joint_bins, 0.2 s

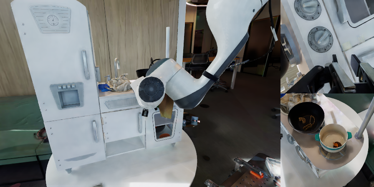R joints 17 5 20 -136 -90 126 57, 548 198 182, 76 -43 -49, -30 44 -85, 30. Camera -5 536 453, 83 -45 -31, -48 -87 -3

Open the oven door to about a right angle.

129 129 125 122 138 118 100 87
